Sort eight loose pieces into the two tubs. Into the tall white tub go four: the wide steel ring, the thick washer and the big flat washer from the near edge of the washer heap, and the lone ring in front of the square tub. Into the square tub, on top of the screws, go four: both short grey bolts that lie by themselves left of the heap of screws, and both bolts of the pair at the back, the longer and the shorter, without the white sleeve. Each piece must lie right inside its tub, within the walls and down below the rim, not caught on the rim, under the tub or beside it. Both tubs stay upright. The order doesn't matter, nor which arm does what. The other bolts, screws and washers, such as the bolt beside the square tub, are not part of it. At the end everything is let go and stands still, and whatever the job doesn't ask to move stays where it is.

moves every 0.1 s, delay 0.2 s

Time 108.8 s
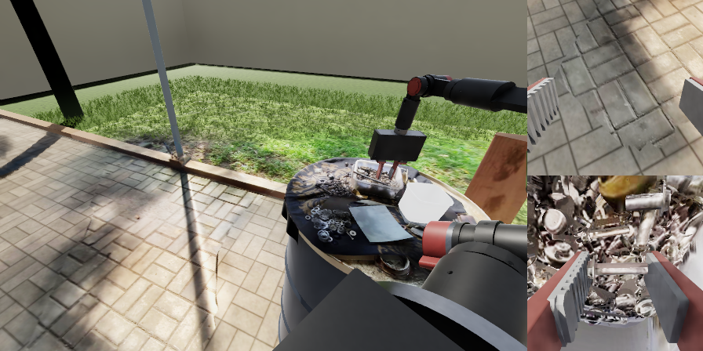C534 R607614415500600500600500491033e626528349 L342731274451567556577503563070e423642192 E460533

hold
hold
hold
R500478500
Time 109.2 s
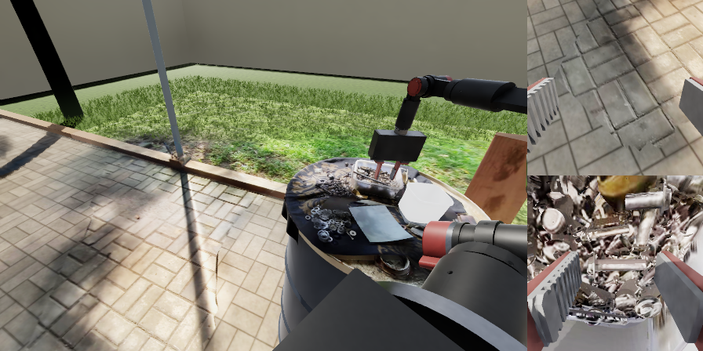C534 R607614415500600500600500491044e626527349 L342731274451567556577503563070e423642192 E460533

R500457500
R497450502500500500526
R494449502500500500526
R493448502500500500517
R493448503500500500505
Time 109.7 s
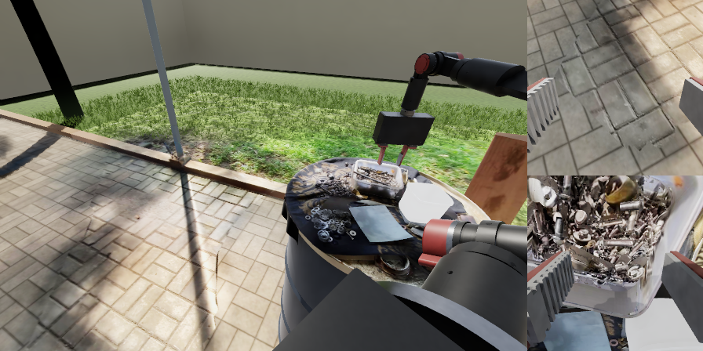C534 R607597416500600500600500490059e623522348 L342731274451567556577503563070e423642192 E460533

R496471502
R499495500
hold
hold
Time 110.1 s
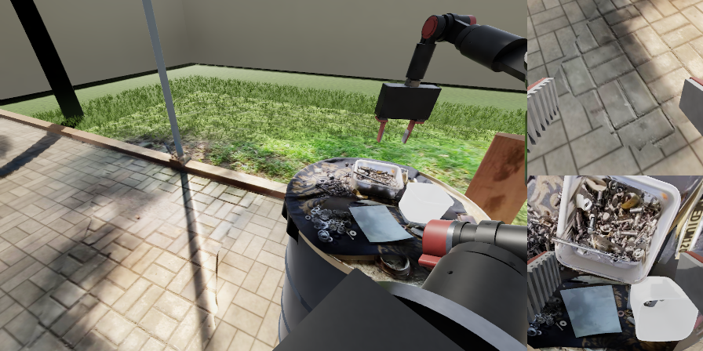C534 R604580417499600501600501491070e616516349 L342731274451567556577503563070e423642192 E460533

hold
hold
hold
hold
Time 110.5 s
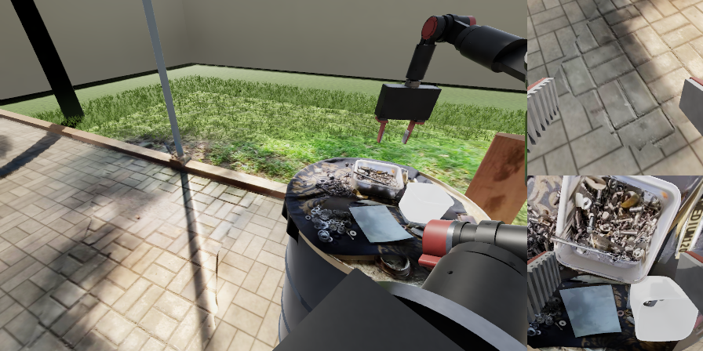C534 R604580417499600501600501491070e616516349 L342731274451567556577503563070e423642192 E460533

hold
hold
hold
hold
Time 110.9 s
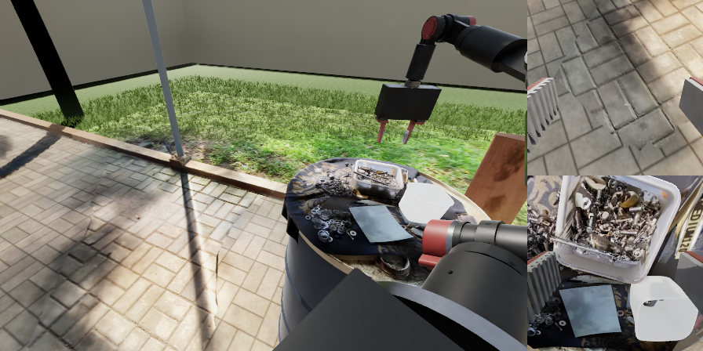C534 R604580417499600500600501491070e616516349 L342731274451567556577503563070e423642192 E460533

hold
hold
hold
hold
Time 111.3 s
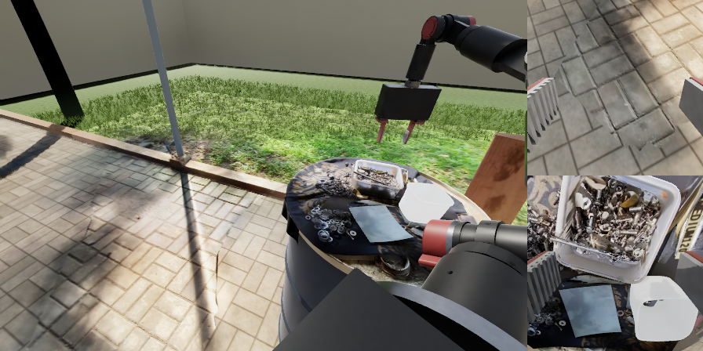C534 R604580417499600500600501491070e616516349 L342731274451567556577503563070e423642192 E460533

done
